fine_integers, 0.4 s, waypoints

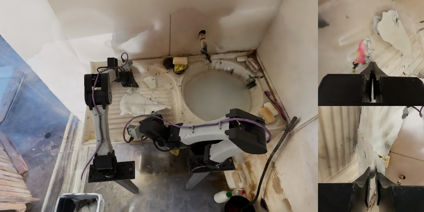R 220 21 125, 80 36 -48, 48 10 87, 9. L 514 111 -32, 34 -68 -65, -41 -73 55, 0. Camera -184 13 894, 50 -3 -86, -8 -100 -2
21965,2073,12472,13759,18930,11975,905,51430,11064,-3206,23330,-3554,6227,0

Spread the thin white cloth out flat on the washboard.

19121,2145,7082,14696,20460,9326,0,51680,14012,-3760,23698,-3734,5892,0
